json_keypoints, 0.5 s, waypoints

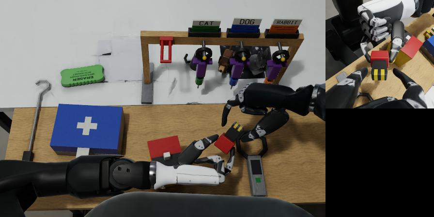R 397 -105 204, -48 43 -76, 56 82 11, 41, tips 7 100 159, 6 161 175, 0 109 113, -18 110 112, -34 114 112. L 375 -86 181, 83 -55 -8, -55 -82 -12, 34, tips 15 90 167, 17 147 174, 13 100 115, 31 105 113, 47 106 109. Camera 103 25 872, 45 3 -89, 7 -100 0
{"right": {"points": [454.8, -157.0, 295.7, 380.0, -130.2, 200.8, 414.3, -80.1, 207.4], "thumb": [6.8, 100.3, 159.4], "index": [5.5, 160.8, 174.9], "middle": [0.0, 108.7, 113.2], "ring": [-18.0, 110.4, 112.0], "little": [-33.9, 113.7, 112.2]}, "left": {"points": [275.1, -20.4, 190.3, 360.2, -108.3, 177.5, 390.0, -63.7, 184.2], "thumb": [14.8, 89.9, 167.3], "index": [16.6, 146.8, 174.2], "middle": [13.2, 100.5, 115.4], "ring": [30.8, 105.4, 113.4], "little": [47.1, 105.7, 108.9]}}

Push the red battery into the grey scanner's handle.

{"right": {"points": [467.3, -169.4, 333.6, 389.0, -151.4, 238.0, 428.5, -94.7, 241.3], "thumb": [6.8, 100.0, 159.5], "index": [5.6, 160.7, 174.9]}, "left": {"points": [275.7, -19.7, 191.5, 369.5, -94.2, 179.7, 380.7, -77.8, 182.0], "thumb": [14.8, 89.2, 167.4], "index": [16.6, 147.2, 174.3]}}
